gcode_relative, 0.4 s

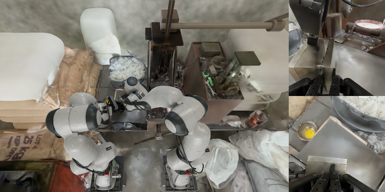R 507 112 199, 28 16 -95, 52 -85 1, 1. L 451 136 139, 42 -76 -49, -88 -48 -2, 16. Camera -171 -8 1266, 54 -1 -84, -1 -100 0

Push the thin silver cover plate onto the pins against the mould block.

T1 G91 G1 X0.0 Y0.0 Z0.0 A0.0 B0.0 C0.0 S0.4
T2 G91 G1 X-10.5 Y-7.2 Z14.9 A0.5 B-0.8 C-0.1 S29.2
